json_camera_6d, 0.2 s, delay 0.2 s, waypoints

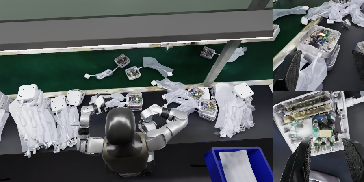R 61 214 1036, 1 50 87, -88 41 -23, 36. L -135 70 1000, 85 -27 45, 48 76 -44, 60. Camera 1075, -1 -50 -87
{"right": {"position": [0.061, 0.214, 1.036], "rotation": [0.470, 0.761, -0.447, -0.882, 0.413, -0.226], "gripper": 0.036}, "left": {"position": [-0.135, 0.070, 1.000], "rotation": [0.219, -0.591, -0.776, 0.475, 0.760, -0.444], "gripper": 0.060}}

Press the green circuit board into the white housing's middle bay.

{"right": {"position": [0.060, 0.216, 1.044], "rotation": [0.474, 0.755, -0.453, -0.880, 0.416, -0.228], "gripper": 0.036}, "left": {"position": [-0.135, 0.070, 1.000], "rotation": [0.219, -0.589, -0.778, 0.471, 0.762, -0.445], "gripper": 0.060}}
